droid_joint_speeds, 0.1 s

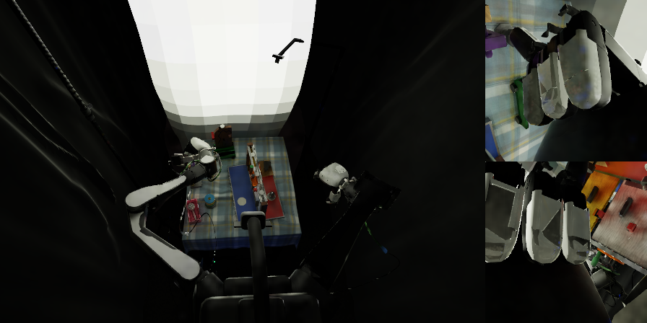R joints -95 -23 50 9 72 -40, 362 -324 124, -6 46 -89, -94 -33 -11, 85, tips 37 131 72, 41 19 87, 26 79 3, 39 82 -12, 57 74 -22. L joints 14 -73 69 68 60 10, 512 231 100, -11 23 -97, 99 12 -9, 48, tips 21 -109 82, 23 -40 88, 19 -76 14, 35 -76 4, 52 -75 -7. Camera -126 46 1162, 52 -3 -85, -4 -100 1

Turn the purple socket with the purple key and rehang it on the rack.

[0.00, 0.00, 0.00, 0.00, 0.00, 0.00, 0.05, 0.000, 0.000, 0.000, 0.000, 0.000, 0.000, 0.000, 0.000, 0.000, 0.000, 0.000, 0.000, 0.000, 0.000, 0.000, 0.08, -0.08, 0.12, 0.04, -0.07, -0.07, 0.43, 0.000, 0.000, 0.000, 0.000, 0.000, 0.000, 0.000, 0.000, 0.000, 0.000, 0.000, 0.000, 0.000, 0.000, 0.000]
